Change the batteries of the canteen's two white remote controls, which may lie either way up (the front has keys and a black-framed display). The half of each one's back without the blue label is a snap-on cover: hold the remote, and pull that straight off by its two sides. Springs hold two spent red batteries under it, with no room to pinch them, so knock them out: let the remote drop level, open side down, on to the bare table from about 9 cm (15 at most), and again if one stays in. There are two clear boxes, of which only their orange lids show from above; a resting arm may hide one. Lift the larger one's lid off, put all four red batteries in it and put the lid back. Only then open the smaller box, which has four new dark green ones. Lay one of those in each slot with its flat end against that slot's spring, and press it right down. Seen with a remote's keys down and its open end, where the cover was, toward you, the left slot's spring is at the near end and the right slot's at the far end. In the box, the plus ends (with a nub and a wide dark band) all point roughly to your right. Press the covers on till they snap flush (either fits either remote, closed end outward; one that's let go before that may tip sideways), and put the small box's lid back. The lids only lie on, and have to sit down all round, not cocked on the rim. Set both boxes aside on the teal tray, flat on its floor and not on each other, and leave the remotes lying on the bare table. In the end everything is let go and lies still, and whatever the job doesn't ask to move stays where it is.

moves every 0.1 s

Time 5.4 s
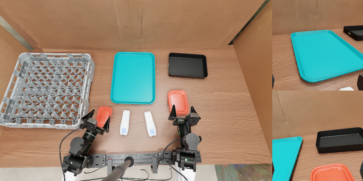C568 R560687304503503600599513496093 L453692295537511592593497463094

L506504500493499502478
L513508501486497504478
L515506502481495506489
L510494505483491506500
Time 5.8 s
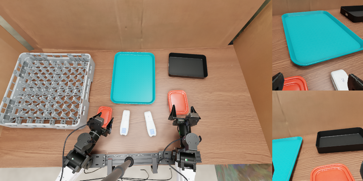C568 R560687304503503600599513496093 L459700294539532586592496461073

L507490508484488505500
L508491508484488504500
L510492509484488504500
L512491509485488503500
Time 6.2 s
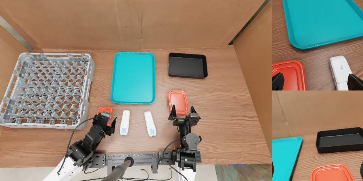C568 R560687304503503600599513496093 L463703294528557578595497468073

L515490509485489502500
L517491509485489502500
L519491509485490501500
L521492509484491501500
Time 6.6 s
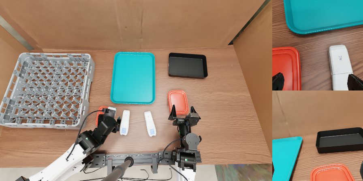C568 R560687304503503600599513496093 L466707294515576563597500477073

L522493508484492501500
L526493508484493500500
L527496506484493500500
L526499506484493500500
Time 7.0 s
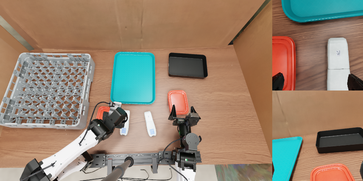C568 R560687304503503600599513496093 L470708295503589545599504485073

L524503505487495499500
L522505505490496497500
L517503503493497497500
L513502503496498497500
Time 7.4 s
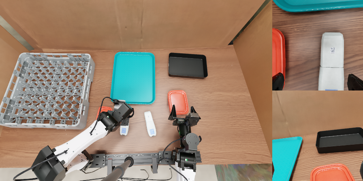C568 R560687304503503600599513496093 L474712296500594534599504489073

L511501504499499497500
L510501505
L509503505
L508505504
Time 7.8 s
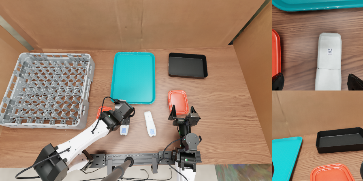C568 R560687304503503600599513496093 L476713296502594534599502490072

L506507503499500499500
L504508500
L503506500
L503503501
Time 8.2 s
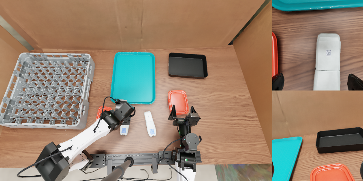C568 R560687304503503600599513496093 L476715296502595533599502490072

L503502501
L503502501
L503502501
L502502501
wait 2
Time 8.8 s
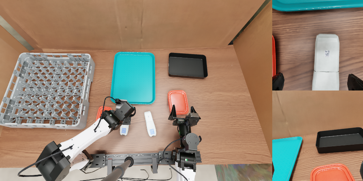C568 R560687304503503600599513496093 L477715297502595532599501490072

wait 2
L507512501
L513522501500502500500
L509522498
L505522497498502502500
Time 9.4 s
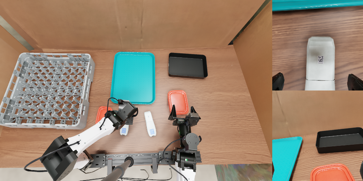C568 R560687304503503600599513496093 L480721298503595532599501489072

L506519501
L506520501
L503515498
L502512499
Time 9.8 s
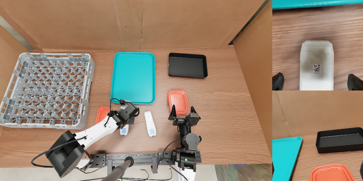C568 R560687304503503600599513496093 L481727299503595532599501489072

L502510500
L500511500
L499510500
L499510501
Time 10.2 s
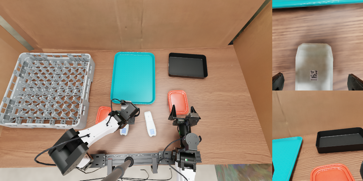C568 R560687304503503600599513496093 L482730300503595532599500489072

L499510502
L498510502
L497507501
L497504500
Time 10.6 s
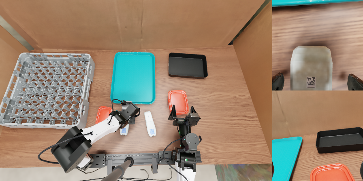C568 R560687304503503600599513496093 L483732300503595532599500489072

L498502499
L498501500
L498501500
L498501500
L498501500
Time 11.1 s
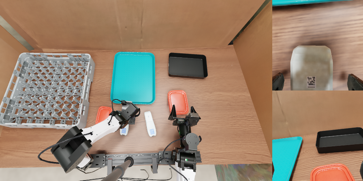C568 R560687304503503600599513496093 L483732300503595532599501488072

hold
hold
hold
L499500500499499500460
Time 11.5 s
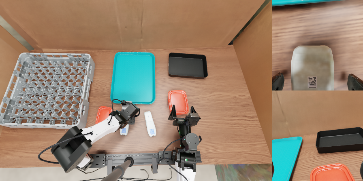C568 R560687304503503600599513496093 L482733300503595532599501487062

L499500500499499500460
L500500500500499500460
L500500500500499500460
L500500500500499500460
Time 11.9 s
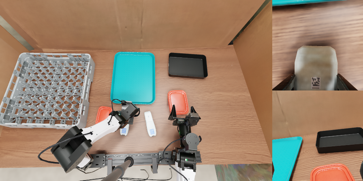C568 R560687304503503600599513496093 L482733300503595532599501488044

L500500500500499500460
L505491505502499498490
L510482509504500496490
R494501501496496506484 L510474509504500496490
R488502501493491511484 L509467509504500496490
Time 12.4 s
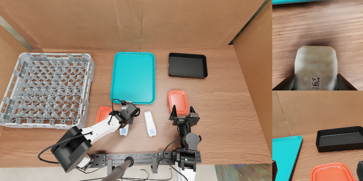C568 R559689304502506600599515497082 L482732299501595530599502488044

R482500502490487516492 L511454513505499491490
R477490501492484519500 L512443516506499486490
R473488501492482521500 L513444521506498479490
R472490501492482522500 L513451521505499475490
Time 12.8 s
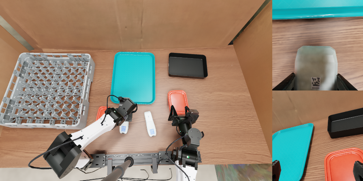C568 R555691305489519598595531505078 L482722303510594531599492492044

R471490500491481522500 L512461519503500473490
R471490500491481522500 L513466517502501471490
R471489500491481522500 L511470514501502471490
R471489500491481522500 L509474509500503471490
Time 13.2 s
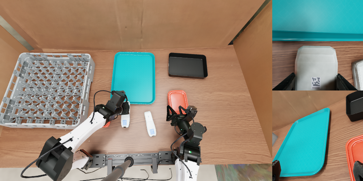C568 R548693305469528591585551513078 L482715310532588535594467497044

R471487500492482522500 L509475508500504471490
R472485500492482522500 L510473507501504470490
R472485499492482522500 L511471507501504470490
R472485499492481521500 L511470506501504470490
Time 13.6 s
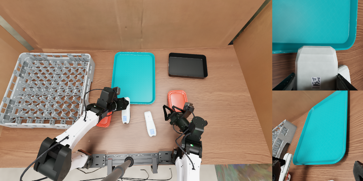C568 R541694305450530581570570517078 L482711316554576536582443499044

R473486499492482521500 L510469506500504469490
R474486499491482521500 L510470505499504469490
R474486499491482522500 L509472504498504470490
R475485499491482522500 L509476503497504470490
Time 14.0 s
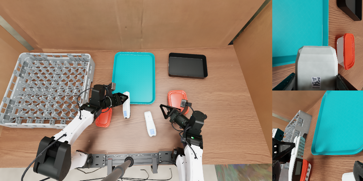C568 R535694306433527569552584517078 L482704322573556540562422497044

R474486498490482522500 L508480502495504470490
R473486497489481522500 L507481502494504470490
R474488497488481522500 L506481501493504471490
R475487497488481521500 L505481500492504471490
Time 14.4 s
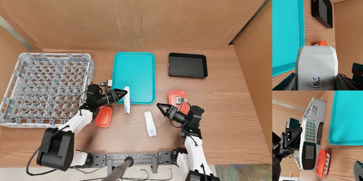C568 R528694306419519555531594514078 L483698327585531542536407494044

R475489496487481521500 L506483500491504472490
R475490496486481521500 L506485500489504473490
R472493495484483520500 L512489499487505476490
R471499492481485518500 L516493498486505480490
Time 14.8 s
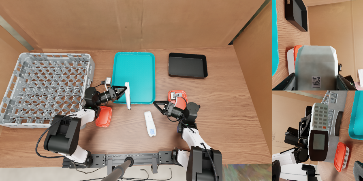C568 R521690308408505540513598518078 L484693331591506542510401493044

R477505490479489513500 L515496496488504487490
R481509491479493509500 L512497495491504492490
R483505493487496506500 L510494494496503496490
R484504495491497504500 L507493495499503498490
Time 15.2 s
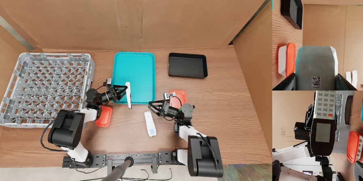C568 R514690305405501531503600505078 L486694331591502541502400502044

R488506498491499503500 L507493495500503498490
R490504499494500502500 L507493495501503499490
R490504500495500502500 L507493495502503499490
R490504500496500501500 L506493496502503499490
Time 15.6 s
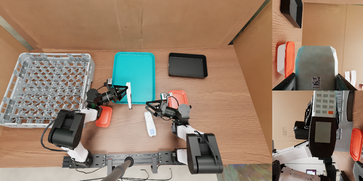C568 R511690305404500530501600502078 L487693330592502540501400504044

R490505500495500501500 L504494497502502499490
R493503500497500501500 L502494498
R496503500497501501500 L501496499
R498503500 L501496500
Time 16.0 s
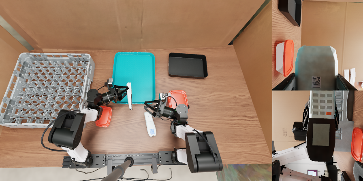C568 R509691305404500530501600501078 L487693330592502539500400503044

R498503499 L500496500
R498504499 L500497500
R498504498 L500497501
R499503499 L500497501
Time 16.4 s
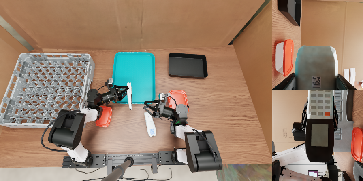C568 R509691305405501530500600499078 L487693330592501538500400503044

L500497501
L500497501
L500497501
L500497501
L500497501
L500497501
L500497501
L500497501
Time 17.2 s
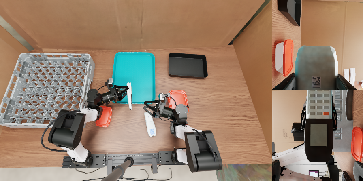C568 R509691305405501530500600498078 L487693330592501538500400503044

L500498501
hold
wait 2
R488500507499499500500
R476501514498498500500
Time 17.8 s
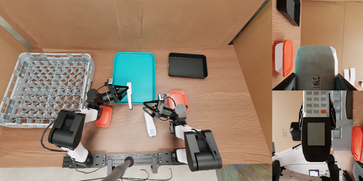C568 R506693305404501528500600496078 L487692330592501538500400502044

R480498515
R480493520
R480492519
R478493519501502500500
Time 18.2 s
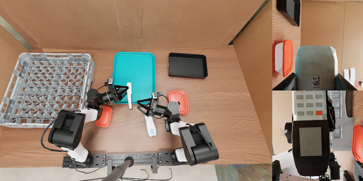C568 R498694307403502526501600495078 L487692330592501538500400502044

R487493516
R489492514502503501500
R488493512
R487492511
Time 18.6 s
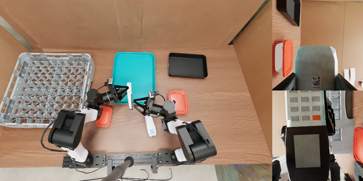C568 R494694308404503527502600493078 L487692330592501538500400502044

R488491511
R490490510503501501500
R490490510
R490490510
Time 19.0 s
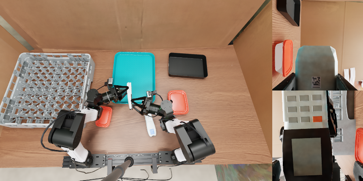C568 R491694309404503527501600494078 L487692330592501538500400502044

R490492509
R494493509
R496493509
R498492509
